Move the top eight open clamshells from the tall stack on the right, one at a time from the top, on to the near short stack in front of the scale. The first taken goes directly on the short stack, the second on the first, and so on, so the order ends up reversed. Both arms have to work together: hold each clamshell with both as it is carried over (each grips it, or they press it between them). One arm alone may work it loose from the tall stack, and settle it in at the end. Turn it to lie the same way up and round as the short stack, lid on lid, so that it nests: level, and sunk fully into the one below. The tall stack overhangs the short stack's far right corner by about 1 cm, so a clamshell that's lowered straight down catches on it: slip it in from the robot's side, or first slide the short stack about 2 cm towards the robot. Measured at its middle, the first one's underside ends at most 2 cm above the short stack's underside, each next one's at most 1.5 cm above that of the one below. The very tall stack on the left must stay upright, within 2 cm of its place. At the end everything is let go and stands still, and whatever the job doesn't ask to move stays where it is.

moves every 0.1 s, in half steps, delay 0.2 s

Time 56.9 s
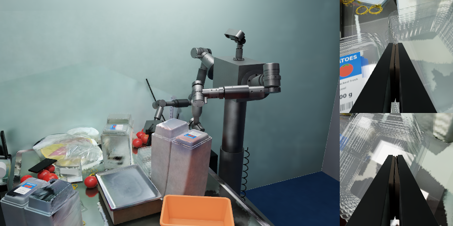C520 R468722701471572437428527564000e557681808 L478722675423563486487506599000e537605626

R499496508 L503498491
R496494511 L504494489
R495470515 L502468494
R495444515 L497444497
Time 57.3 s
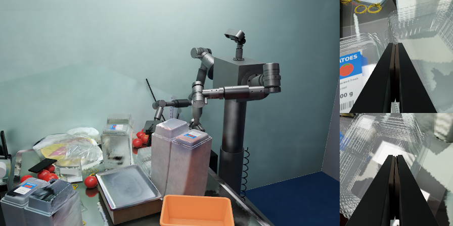C520 R469721700472572436428528563000e557681809 L479722675423563487488506599000e537603624

R484418533499510502500 L477416517499510502500
R474402550501518503500 L462400535499518502500
R471396564502524501500 L446388549499522502500
R467394569500526500500 L440388555500526500500
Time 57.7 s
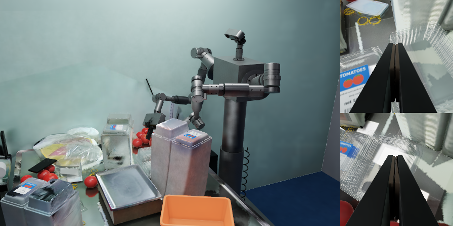C520 R466705707468572438432528568000e555681809 L475706678422563492495506600000e536593621

R467394569500526500500 L439388559502526501500
R467392567502526501500 L437386558501524503500
R451398559501524503500 L425394554501524503500
R436406554499522502500 L412402549502522501500
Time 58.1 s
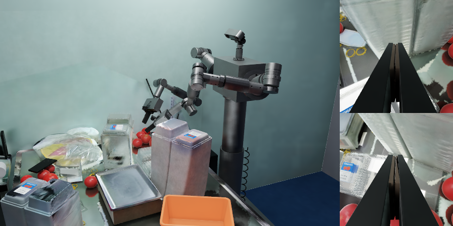C520 R459682722457572446447528580000e549680807 L464684691423563508515507599000e537578617

R409430541499518502500 L391428537500514500500
R387450530499512502500 L375450529500510500500
R390474518500506500500 L388478517
R400490506 L401494505
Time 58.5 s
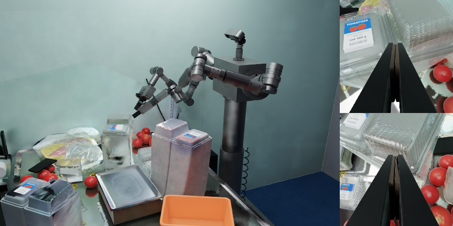C520 R441667731450572452457528586000e535677802 L441667700424563517528507596000e538571620

R430498500 L434504502
R457498502 L460504500
R480500501 L483504500
R496500501 L496502501
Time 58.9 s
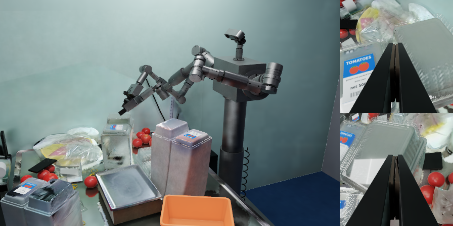C520 R426666731450572452458528586000e523673801 L425666700424563518528506596000e538574627

hold
hold
hold
R496512501 L496510499
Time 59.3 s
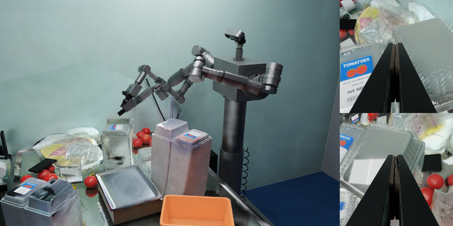C520 R425666732449572452458528586000e522673801 L425666700424563518528506596000e538576629

R492522499 L494522500
R490536498 L491536501
R489542496 L490542505
R495530492 L495530509
R498514489 L498514512
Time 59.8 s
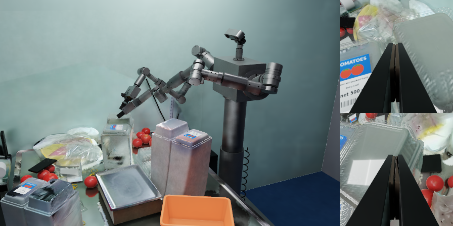C520 R422672732449571452458528587000e524674801 L423673701424563518527506596000e538580630

R499504491 L500504513
R501500492 L500502511
R499486496 L500488506
R498474499 L501474503
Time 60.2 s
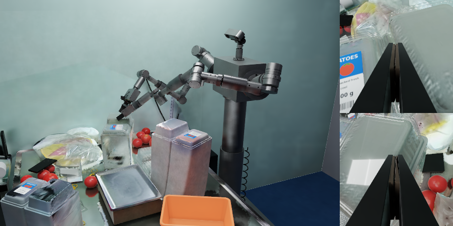C520 R422674730449572452458528587000e524674800 L422675702424563517527507596000e538583632

R498448499 L501446503
R501426498 L499424502
R499434497 L497434501
R499454497 L498452499
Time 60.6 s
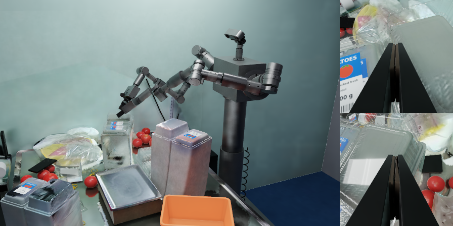C520 R422665730449572453459527587000e520672799 L422665702424563517527507596000e538578632

R501478498 L499478502
R501492498 L499494502
hold
hold
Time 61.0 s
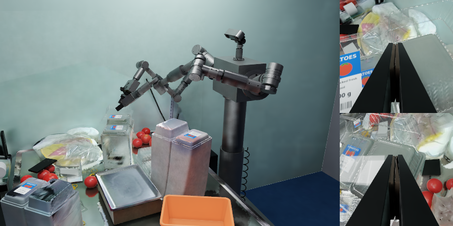C520 R422659730449572453458527587000e515670797 L422659702424563517527507596000e539574630

hold
R508500495 L512500496
R519500490500496500500 L522500491500496500500
R540500476500492500500 L544498478499492502500
R559500466500488500500 L567498469499490502500
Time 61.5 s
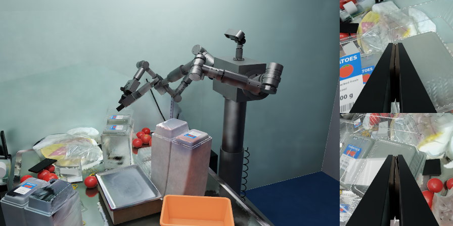C520 R424659729449572452458528586000e517670797 L424660701424563516525506596000e539571628

R581502453500484500500 L588494457499486502500
R594502447500482500500 L603494450500484500500
R599500442500480500500 L611496446500484500500
R601500438500480500500 L611494446500482500500
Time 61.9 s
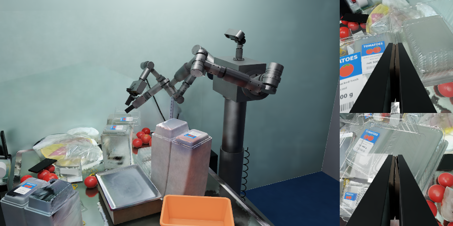C520 R439659720455572448449527582000e522672795 L443660692422563508515506599000e540565620

R601506438500480500500 L611502446499482502500
R600512440498480499500 L610508448499482502500
R583538447498482499500 L591534459498484499500
R565560455500484500500 L574558467500486500500
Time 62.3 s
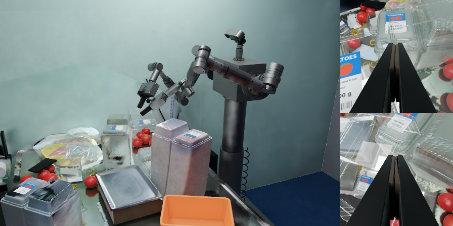C520 R460661707463572442438527574000e530676794 L467661681422562496500506600000e541561613

R542590471500488500500 L550592480500490500500
R526612482500490500500 L529616489498492499500
R512626490499492497500 L513628498498494499500
R502628494499492497500 L506632502500496500500
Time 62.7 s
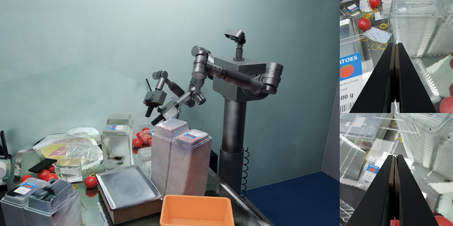C520 R469678701467572439431526567000e543679798 L478679675423562489491506599000e539571616

R501612498501494498500 L505614504500496500500
R501592498 L505596504
R501560498498498499500 L502564505
R501536498 L501540503501498498500
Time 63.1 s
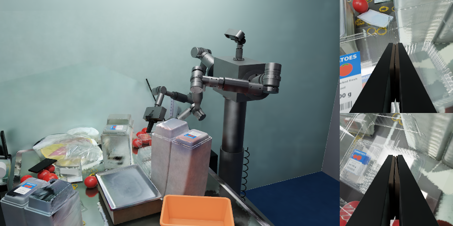C520 R468702700470572438428526564000e552681805 L479703675423562486487507599000e536588622

R501516498 L499516502
R503504499 L499504502
hold
hold
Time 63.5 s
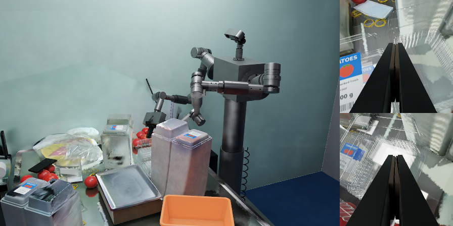C520 R468707701471572437428527564000e554681807 L479708675424563485486507599000e536594624

hold
hold
hold
hold
R501498496
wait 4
R503508499 L499508504
R501518498 L497518503
R501534498 L497534501
R499546496 L496546501
R501546496 L497548501
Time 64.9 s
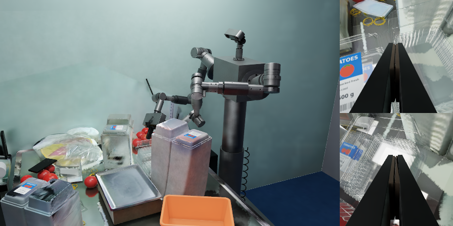C520 R468710700471572437428526564000e555681807 L478711675424563485486507599000e537597625

R503542499 L499542502
R503530499 L501530503
R503518499 L501520503
R501508503 L501508498
